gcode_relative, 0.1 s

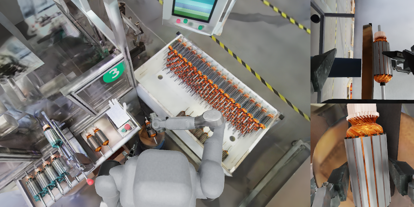R 334 78 89, 5 22 -97, 46 -87 -17, 52. L 224 184 41, 97 -24 0, 0 0 100, 88. Camera 73 28 1475, 33 2 -94, 9 -100 1

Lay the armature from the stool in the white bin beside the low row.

T1 G91 G1 X0.0 Y0.0 Z0.0 A0.0 B0.0 C0.0 S49.5
